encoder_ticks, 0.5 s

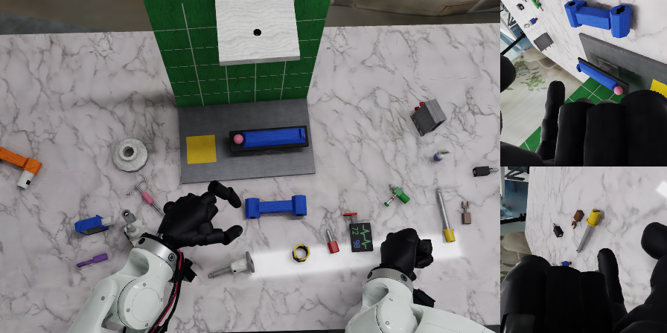R joints -64 -22 4 -123 -105 42 73, 283 -348 81, -15 -49 -86, -96 27 1, 35, tips -20 -134 199, -8 -174 194, -30 -137 94, -13 -136 82, 2 -128 80. L joints 108 -68 -67 -118 35 13 -12, 355 1 174, -8 -94 -32, 94 4 -34, 41, tips -41 142 189, -28 183 185, -29 139 85, -18 136 76, 1 130 70. Camera 165 -24 1124, 29 0 -96, -2 -100 0
1321,1796,2097,644,857,2528,2878,35,-20,-134,199,-8,-174,194,-30,-137,94,-13,-136,82,2,-128,80,3273,1274,1281,704,2447,2194,1913,41,-41,142,189,-28,183,185,-29,139,85,-18,136,76,1,130,70

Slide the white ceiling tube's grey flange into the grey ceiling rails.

1321,1796,2097,644,857,2528,2878,39,-20,-134,199,-8,-173,194,-30,-137,94,-13,-136,82,2,-128,80,3284,1314,1336,700,2537,2281,1858,39,-41,142,189,-28,183,185,-29,139,85,-18,136,76,1,130,70
